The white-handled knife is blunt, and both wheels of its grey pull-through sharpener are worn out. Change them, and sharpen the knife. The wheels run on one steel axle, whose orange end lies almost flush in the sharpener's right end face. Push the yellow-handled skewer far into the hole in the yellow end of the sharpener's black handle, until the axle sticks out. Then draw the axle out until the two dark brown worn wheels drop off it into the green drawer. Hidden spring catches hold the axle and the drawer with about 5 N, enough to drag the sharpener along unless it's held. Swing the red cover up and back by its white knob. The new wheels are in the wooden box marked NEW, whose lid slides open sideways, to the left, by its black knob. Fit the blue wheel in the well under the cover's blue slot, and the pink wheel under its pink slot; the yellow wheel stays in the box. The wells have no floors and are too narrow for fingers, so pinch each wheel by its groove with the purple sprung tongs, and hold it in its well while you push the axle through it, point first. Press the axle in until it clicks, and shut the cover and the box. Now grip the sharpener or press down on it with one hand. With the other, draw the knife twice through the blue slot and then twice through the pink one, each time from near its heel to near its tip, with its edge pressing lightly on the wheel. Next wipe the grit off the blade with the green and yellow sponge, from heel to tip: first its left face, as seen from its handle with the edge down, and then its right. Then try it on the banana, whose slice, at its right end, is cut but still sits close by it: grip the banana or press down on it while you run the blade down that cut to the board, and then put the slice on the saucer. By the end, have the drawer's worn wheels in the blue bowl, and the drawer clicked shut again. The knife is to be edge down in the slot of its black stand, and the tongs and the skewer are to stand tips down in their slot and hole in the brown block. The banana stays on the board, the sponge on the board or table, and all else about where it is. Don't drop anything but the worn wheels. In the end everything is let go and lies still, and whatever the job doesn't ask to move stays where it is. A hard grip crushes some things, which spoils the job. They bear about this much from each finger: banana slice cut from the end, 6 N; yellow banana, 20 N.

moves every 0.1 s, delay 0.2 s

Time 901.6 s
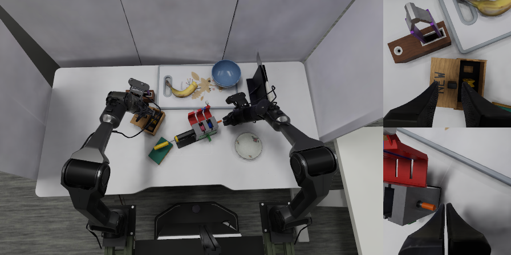C573 R532732335448584515578539549000 L448724343512596524591499458029

L501513501
L501507501
L500502501
hold
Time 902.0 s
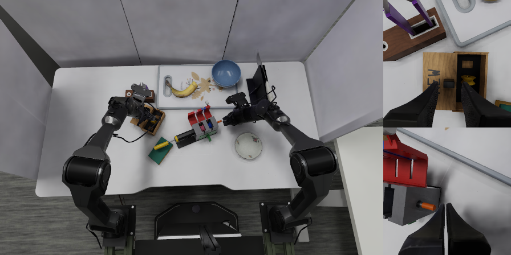C573 R532732335448584515578539549000 L448729343513596524590499456029

hold
hold
L500508500
L500514500
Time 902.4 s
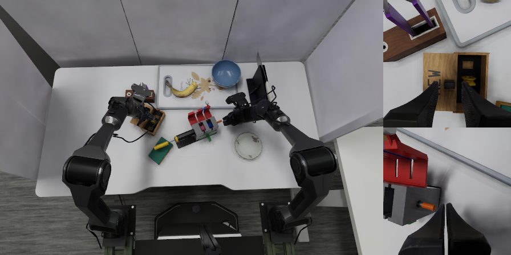C573 R532732335448584515578539549000 L448729343513596524590499456029

L501521500499501499500
L502524499
L511517495
L519508491
